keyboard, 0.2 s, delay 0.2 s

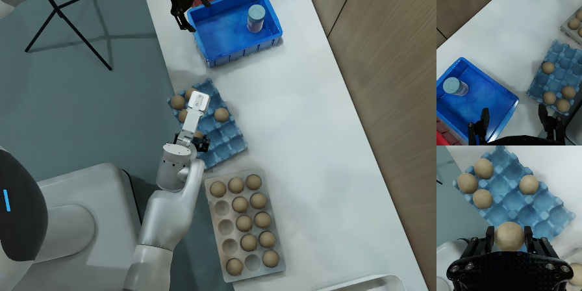R -60 1097 283, 13 87 48, 96 0 -26, 39. L -51 968 563, 57 77 -30, -48 0 -88, 71. Camera 1230, 0 97 23, 100 0 0

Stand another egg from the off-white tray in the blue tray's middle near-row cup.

R> a2 f6 w6 q1 x6
